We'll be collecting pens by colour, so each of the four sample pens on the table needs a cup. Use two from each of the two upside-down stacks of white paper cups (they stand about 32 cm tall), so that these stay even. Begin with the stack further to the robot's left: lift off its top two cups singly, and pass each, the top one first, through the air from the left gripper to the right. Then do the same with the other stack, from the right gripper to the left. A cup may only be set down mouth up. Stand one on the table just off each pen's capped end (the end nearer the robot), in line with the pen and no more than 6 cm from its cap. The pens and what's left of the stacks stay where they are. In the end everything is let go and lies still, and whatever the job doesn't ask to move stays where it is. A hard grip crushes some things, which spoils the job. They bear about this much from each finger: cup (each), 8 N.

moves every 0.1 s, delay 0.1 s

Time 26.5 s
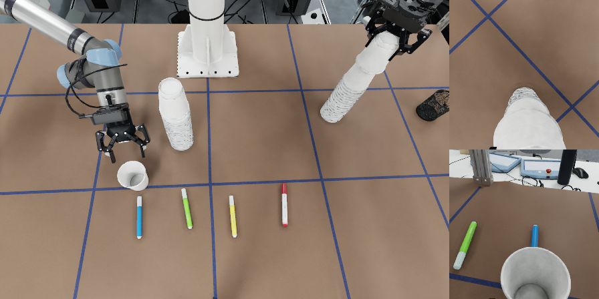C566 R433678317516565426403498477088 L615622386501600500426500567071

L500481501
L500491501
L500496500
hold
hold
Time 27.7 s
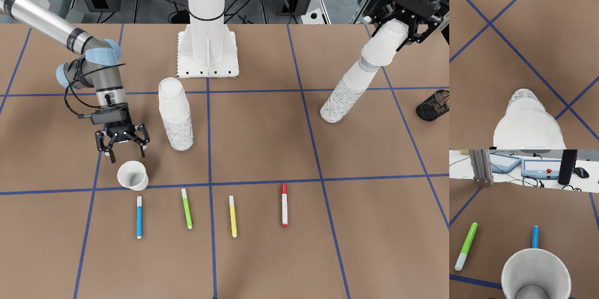C566 R433677317518566427403501477088 L614615385499600498426500567071

R521424501513499469500 L430489467481504520500
R528409504515498464500 L415485461478505525500
R535399509517497462500 L405483457476506529500
R540394513518496461500 L400482455474507531500
R545393519518494462500 L396480454474507534500
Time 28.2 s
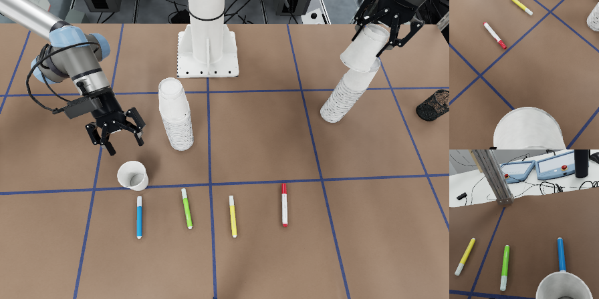C566 R440655317539567436408534479088 L593612375478595479429499571071

R549394523518493463500 L395480453474507536500
R555396528518492465500 L394478454474506538500
R558399532519491466500 L394477454474506540500
R561402537519491467500 L395476456474505543500
R564405540519490467500 L395475457474505545500
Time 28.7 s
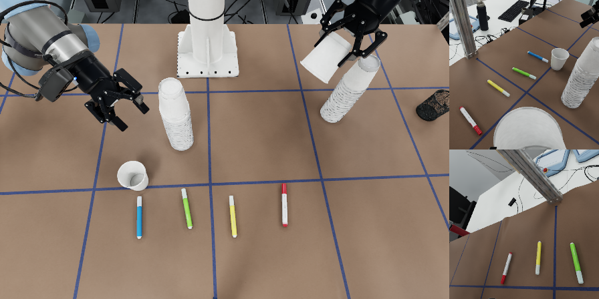C566 R455624324567557453429569484088 L562606359445571457436496577071

R565410541519490469500 L398476458474505547500
R565414542518490470500 L400476460475505548500
R563424538517491473500 L406479463476504548500
R560433534515492476500 L412481466477503547500
R554453523512494482500 L421484470479501544500
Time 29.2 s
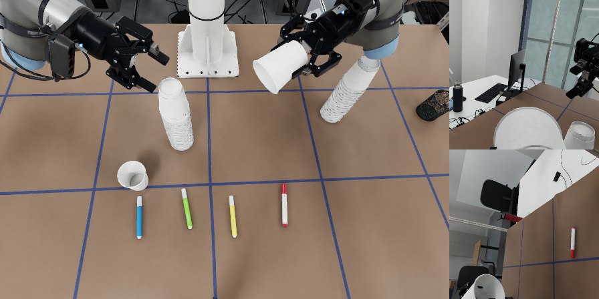C566 R475597336587540470456590494088 L531599346418524447444490582071

R550471513509495487500 L429486474482500540500
R540486506506497492500 L440488477486499533500
R531495502503498495500 L449490480489498526500
R520500500502499498500 L461493484493499518500
R512501499 L471495488496499511500
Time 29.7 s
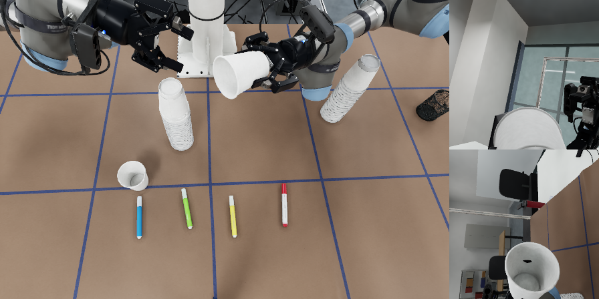C566 R488588341593530477469595500088 L510594337417481447449485585071

R507502499 L482497492498499506500
R504502499 L489499495
R502502499 L494500497
R501502499 L497501499
hold
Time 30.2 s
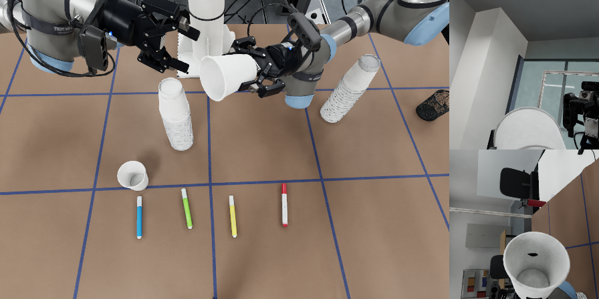C566 R491588341593530478469595501088 L505593335419474447450484585071

hold
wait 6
R504502498
R508504494
R517507491
R525510490
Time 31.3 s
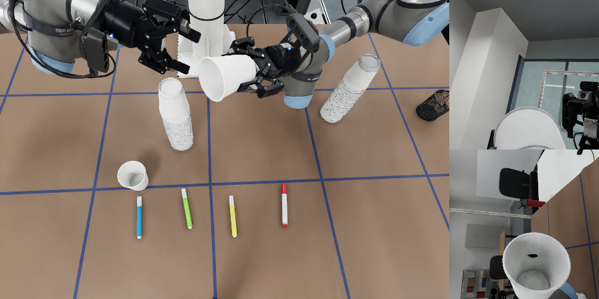C566 R491589340593530478469595501088 L504593335419474447449483585071

R528510490
R530510491
R526508493500500500492
R521507494500500500492
R517505494500500500492
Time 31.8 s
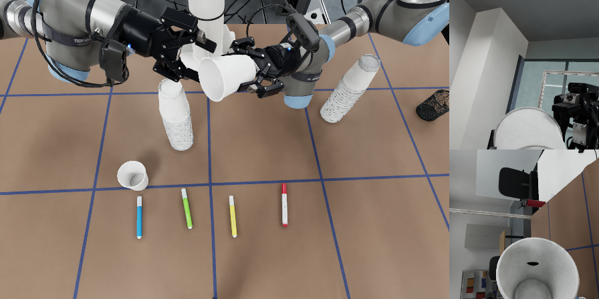C566 R499592337593530478469595501088 L504593335419474447449483585071

R513504493
R511503492
R510503491
R508502491
R507502492
